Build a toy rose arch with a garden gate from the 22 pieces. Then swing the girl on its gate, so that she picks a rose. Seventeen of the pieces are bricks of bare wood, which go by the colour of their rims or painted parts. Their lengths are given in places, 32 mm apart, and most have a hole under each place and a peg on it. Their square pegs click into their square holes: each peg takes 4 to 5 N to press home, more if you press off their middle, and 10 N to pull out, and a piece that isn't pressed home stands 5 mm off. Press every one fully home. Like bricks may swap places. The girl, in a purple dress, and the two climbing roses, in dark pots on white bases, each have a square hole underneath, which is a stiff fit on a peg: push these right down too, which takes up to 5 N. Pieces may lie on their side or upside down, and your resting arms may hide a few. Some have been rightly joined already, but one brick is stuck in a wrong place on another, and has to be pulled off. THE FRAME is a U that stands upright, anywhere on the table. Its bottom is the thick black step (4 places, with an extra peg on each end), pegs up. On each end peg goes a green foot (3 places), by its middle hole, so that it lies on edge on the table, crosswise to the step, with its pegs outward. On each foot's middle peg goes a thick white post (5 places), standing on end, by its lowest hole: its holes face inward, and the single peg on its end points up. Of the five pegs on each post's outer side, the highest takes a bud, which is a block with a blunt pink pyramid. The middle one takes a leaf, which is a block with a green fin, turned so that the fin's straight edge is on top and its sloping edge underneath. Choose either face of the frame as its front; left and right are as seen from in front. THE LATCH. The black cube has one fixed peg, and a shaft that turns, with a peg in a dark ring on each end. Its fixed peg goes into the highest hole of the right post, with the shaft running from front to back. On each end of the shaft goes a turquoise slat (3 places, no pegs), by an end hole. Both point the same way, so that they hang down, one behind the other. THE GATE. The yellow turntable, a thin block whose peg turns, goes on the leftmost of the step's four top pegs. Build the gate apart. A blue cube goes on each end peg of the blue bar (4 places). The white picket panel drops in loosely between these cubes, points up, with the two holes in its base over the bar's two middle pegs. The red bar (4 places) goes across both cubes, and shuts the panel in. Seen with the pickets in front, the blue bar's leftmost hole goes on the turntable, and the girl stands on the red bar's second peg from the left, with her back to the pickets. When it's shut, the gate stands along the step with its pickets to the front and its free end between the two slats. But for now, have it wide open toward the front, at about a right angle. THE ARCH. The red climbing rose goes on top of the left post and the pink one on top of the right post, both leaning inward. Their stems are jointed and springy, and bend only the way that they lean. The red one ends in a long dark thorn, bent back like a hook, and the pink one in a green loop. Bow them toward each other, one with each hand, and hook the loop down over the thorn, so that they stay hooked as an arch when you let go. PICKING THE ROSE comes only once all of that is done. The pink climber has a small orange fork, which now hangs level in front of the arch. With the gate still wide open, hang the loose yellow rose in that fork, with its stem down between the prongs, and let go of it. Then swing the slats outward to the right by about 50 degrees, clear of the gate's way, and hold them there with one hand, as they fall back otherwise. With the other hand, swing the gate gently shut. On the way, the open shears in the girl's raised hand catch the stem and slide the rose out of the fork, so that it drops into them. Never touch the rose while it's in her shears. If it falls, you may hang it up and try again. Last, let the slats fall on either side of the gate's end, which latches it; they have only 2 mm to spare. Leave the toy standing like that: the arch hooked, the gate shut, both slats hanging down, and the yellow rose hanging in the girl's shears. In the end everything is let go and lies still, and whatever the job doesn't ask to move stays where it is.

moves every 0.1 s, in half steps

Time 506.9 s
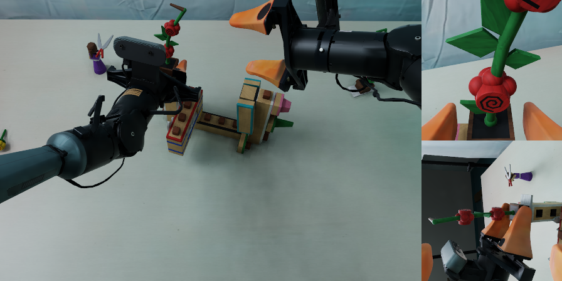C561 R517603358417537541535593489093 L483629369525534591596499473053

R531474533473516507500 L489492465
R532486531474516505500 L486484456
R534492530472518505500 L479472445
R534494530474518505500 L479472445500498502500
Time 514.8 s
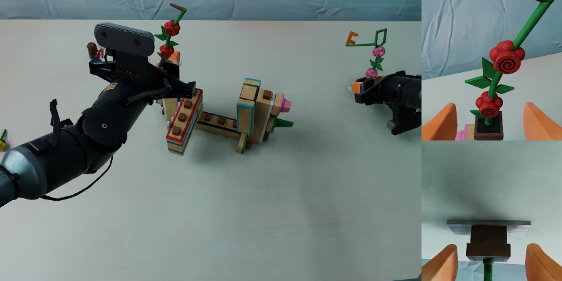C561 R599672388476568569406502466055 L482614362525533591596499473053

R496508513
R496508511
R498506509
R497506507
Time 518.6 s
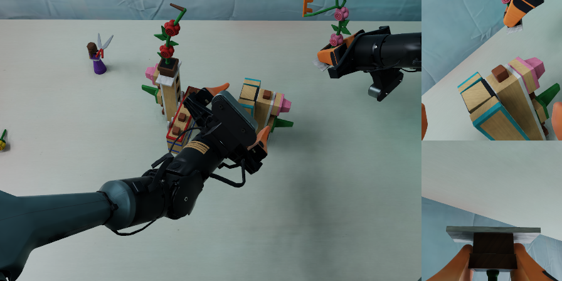C561 R565642386449564558427503432031 L520630345553528580571538440099

R428444465502474502490 L499502496
R427446461502472502490 L497502496
R431448460502474502490 L497504496
R432448454502472500490 L497504496
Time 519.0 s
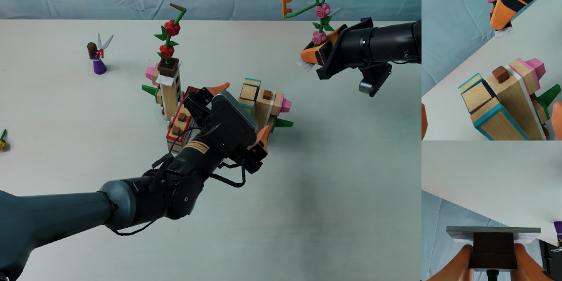C561 R554635381442564550438504422031 L520630345553528580571538440099

R431450450502472500490 L497504496
R433452450502472500490 L497504496
R435454445500472500490 L497504496
R436456441500472498490 L499504496
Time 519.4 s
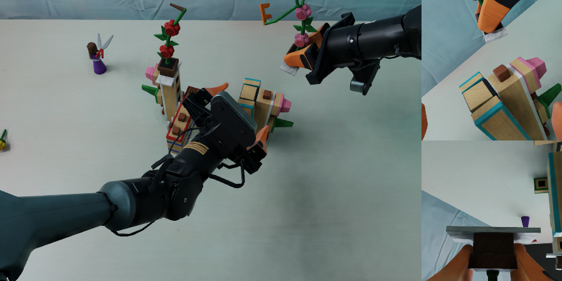C561 R543629373435565540451504413031 L520631345552528581571538441099

R440458440500472498490
R445464437500472498490
R452470440500474500490
R459476447498478500490
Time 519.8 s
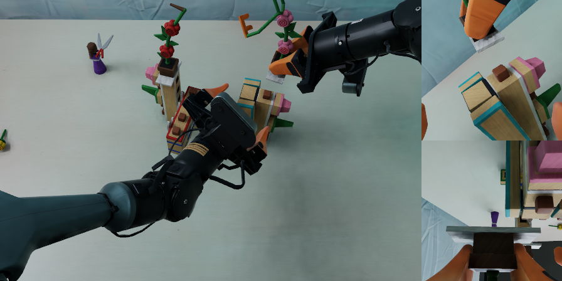C561 R534625364431566530464505407031 L520631345552527581571538441099

R472484461498484500490
R477494464498486500490
R481500467498488500490
R483502466498488500490
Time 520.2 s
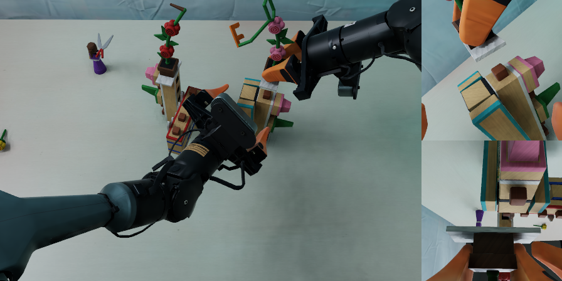C561 R531625360430567524470504405031 L520631345552527581571538441099

R486502468498490500490
R489500474498492500490
R492504481498494502490
R495508487
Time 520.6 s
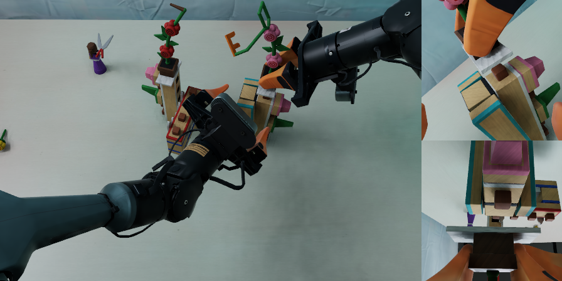C561 R529626357430568522474503404031 L520631345552527581571538441099

R496510491
R497510493
R495506497
R495502497
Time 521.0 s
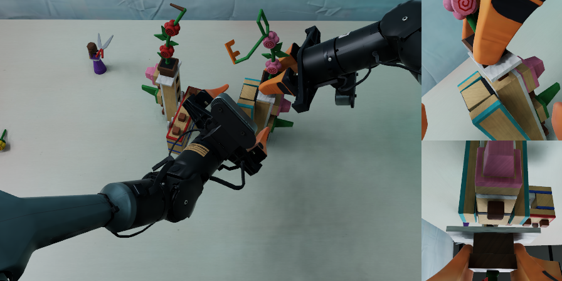C561 R530628356430568520476503403031 L520631345552527581571538441099

R496498499
R496498499
R496498499
R496498499
R496498499
R496496499
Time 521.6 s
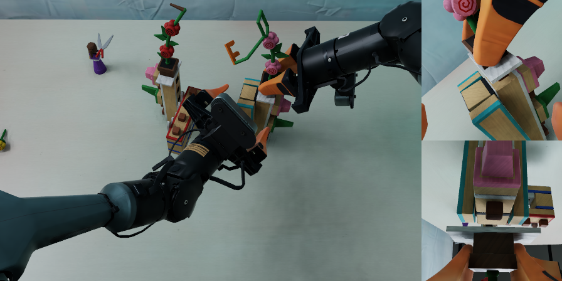C561 R529628356429568520476503403031 L520631345552527581571538441099

R496496499
hold
hold
hold
R500502500500502500490
